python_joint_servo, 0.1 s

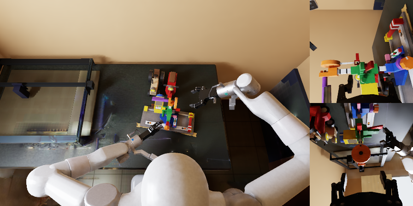R joints 115 57 -112 -90 -114 -27 -59, 462 -132 324, 11 69 -72, -99 16 0, 67. L joints -45 58 96 -109 34 7 27, 389 25 146, 60 -80 -8, -9 3 -100, 53. Camera 36 52 1191, 42 0 -91, 0 -100 0
right.servo_j([2.000, 0.998, -1.953, -1.578, -1.994, -0.467, -1.026])
right.gripper.move(0.067)
left.servo_j([-0.791, 1.005, 1.675, -1.907, 0.586, 0.128, 0.472])
left.gripper.move(0.053)

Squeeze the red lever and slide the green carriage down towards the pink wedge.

left.servo_j([-0.784, 0.962, 1.675, -1.860, 0.608, 0.131, 0.510])
left.gripper.move(0.054)
